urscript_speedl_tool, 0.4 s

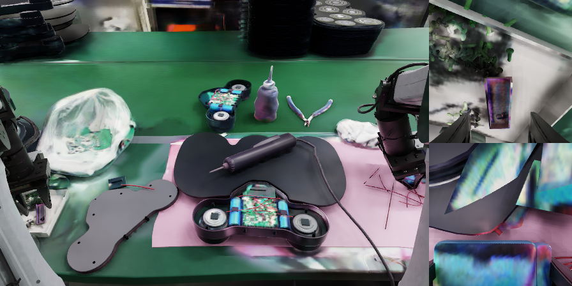R 438 527 504, 47 88 -4, -9 0 -100, 73. L -394 511 410, 6 99 -14, 92 0 39, 43. Camera 541, -2 64 76, 100 3 0

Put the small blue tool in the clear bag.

speedl(in_tool([0.001, -0.001, -0.006, 0.01, -0.02, 0.00]), a=5) # right
rq_move(108) # right
speedl(in_tool([-0.011, 0.002, -0.070, -0.01, 0.01, 0.01]), a=5) # left
rq_move(141) # left
